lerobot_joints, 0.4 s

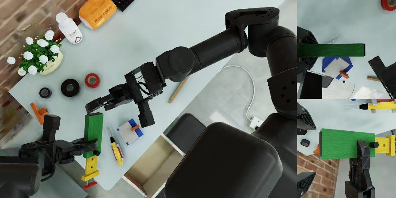R joints -43 -47 71 -121 40 5 33, 402 80 200, 36 75 -56, 23 51 83, 85. L joints -74 61 -87 -108 64 62 -42, 338 172 135, -25 -53 -81, -78 -39 49, 20. Camera 199 22 998, 11 -12 -99, -73 -69 0
{"right_j1.pos": -42.6, "right_j2.pos": -47.1, "right_j3.pos": 70.7, "right_j4.pos": -121.0, "right_j5.pos": 39.7, "right_j6.pos": 4.6, "right_j7.pos": 32.9, "right_grip.pos": 79, "left_j1.pos": -74.3, "left_j2.pos": 60.5, "left_j3.pos": -86.7, "left_j4.pos": -107.8, "left_j5.pos": 64.3, "left_j6.pos": 61.7, "left_j7.pos": -42.3, "left_grip.pos": 19}

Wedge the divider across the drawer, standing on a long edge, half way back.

{"right_j1.pos": -42.4, "right_j2.pos": -47.4, "right_j3.pos": 70.7, "right_j4.pos": -121.2, "right_j5.pos": 39.5, "right_j6.pos": 4.8, "right_j7.pos": 33.2, "right_grip.pos": 79, "left_j1.pos": -71.7, "left_j2.pos": 67.3, "left_j3.pos": -86.3, "left_j4.pos": -118.6, "left_j5.pos": 67.8, "left_j6.pos": 61.0, "left_j7.pos": -36.1, "left_grip.pos": 0}
